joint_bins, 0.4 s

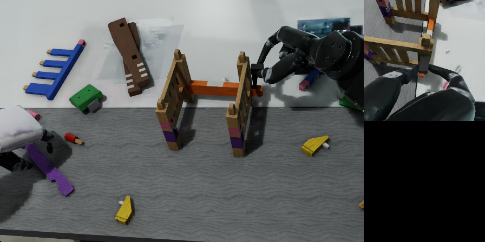R joints -58 -36 58 25 22 16 12, 564 -96 89, -4 71 -71, 100 9 4, 12, tips 3 93 172, 5 131 183, -7 91 119, -28 92 121, -46 95 119. L joints -25 59 -32 -10 43 -8 -29, 408 295 28, 0 0 -100, 78 -62 0, 34, tips 14 101 164, 16 159 170, 22 103 108, 41 105 108, 58 110 105. Camera -27 -184 720, 58 25 -77, 16 -97 -19

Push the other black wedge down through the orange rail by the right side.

124 128 143 137 144 117 123 0 128 128 128 128 128 128 128 128 128 128 128 128 128 128 128 128 128 128 128 128 128 128 103 128 128 128 128 128 128 128 128 128 128 128 128 128 128 128
